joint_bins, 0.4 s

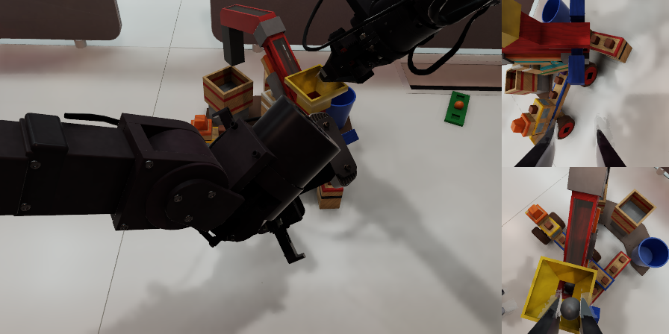R joints 31 94 96 -55 -8 -12, 356 -66 236, 39 43 -81, 72 -70 -2, 16. L joints -62 86 58 -21 -35 21, 262 10 148, 72 -22 -65, -67 -44 -60, 33. Camera -74 40 533, 68 -2 -74, 0 -100 2

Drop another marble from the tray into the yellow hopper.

132 127 120 136 129 129 0 128 128 128 128 128 128 94
